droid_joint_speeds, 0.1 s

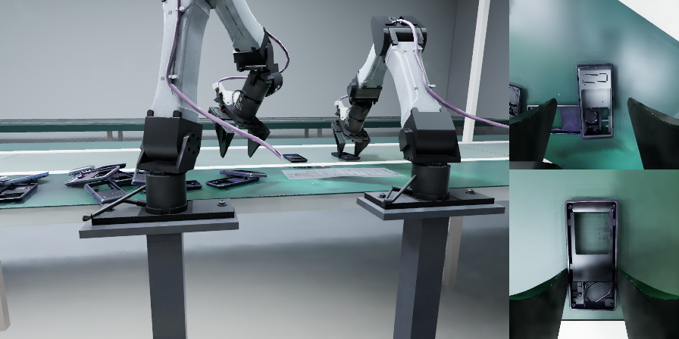R joints -11 132 97 -17 -7 -9, 546 -322 18, 62 0 -78, 0 -100 0, 56. L joints -35 104 71 -48 -32 -62, 319 84 68, 42 35 -84, 52 -85 -9, 86. Camera -536 176 192, 97 -16 -20, -16 -99 0

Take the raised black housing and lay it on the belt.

[0.00, 0.00, 0.00, 0.00, 0.00, 0.00, 0.13, -0.04, 0.16, -0.10, 0.23, -0.08, -0.14, 0.01]
